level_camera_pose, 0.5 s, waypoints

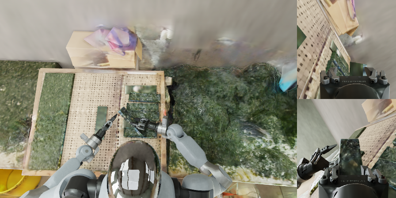R -87 1080 566, -94 12 33, 34 49 81, 51. L -194 1058 589, 53 -6 85, 35 -89 -28, 72. Camera 1269, 2 82 57, 100 -2 0
R478770392406512533534549581051 L451765397553494585535411472072

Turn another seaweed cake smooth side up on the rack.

R470758412419486557514589542036 L460760400553473580496405470072
